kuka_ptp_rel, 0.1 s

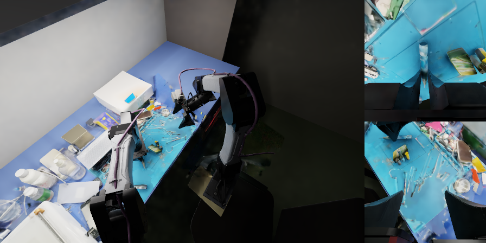R joints -41 103 65 -59 -62 -98, 307 -333 86, 54 70 -47, 79 -61 0, 86. L joints -44 145 129 -65 -1 -9, 352 -105 14, 13 -10 -99, -57 -82 1, 13. Camera 56 9 703, 30 -46 -83, -84 -54 0

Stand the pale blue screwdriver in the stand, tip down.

R: GRIP(86.8)
L: PTP_REL {A1 -0.47, A2 -1.43, A3 -0.39, A4 0.73, A5 -1.14, A6 -0.10}
L: GRIP(0.0)
